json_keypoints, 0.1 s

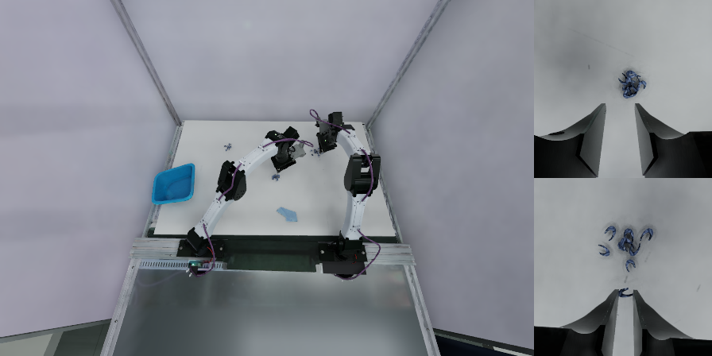R 508 -259 64, 43 18 -89, 37 -93 -1, 19. L 390 -27 69, 16 -20 -97, -90 -42 -7, 37. Camera -161 13 952, 49 2 -87, 3 -100 0
{"right": {"points": [456.9, -280.5, 170.6, 500.8, -241.4, 64.2, 515.0, -277.4, 63.9]}, "left": {"points": [370.8, -3.1, 184.9, 364.7, -38.6, 67.0, 415.8, -14.6, 70.7]}}

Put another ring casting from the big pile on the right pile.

{"right": {"points": [456.9, -280.5, 170.6, 504.3, -250.0, 64.2, 511.6, -268.6, 64.0]}, "left": {"points": [370.2, -10.9, 176.7, 359.8, -49.3, 59.9, 412.4, -26.4, 61.8]}}
